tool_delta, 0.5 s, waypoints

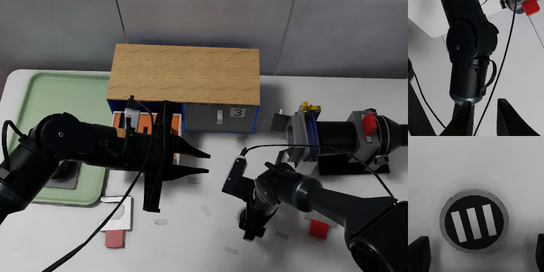R 117 917 260, -6 100 3, 41 0 91, 75. L -6 594 248, 85 52 6, 15 -34 93, 17. Camera 956, 0 90 45, 100 0 0

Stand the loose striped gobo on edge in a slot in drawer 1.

R505493507500500496501 L501500500501500500501
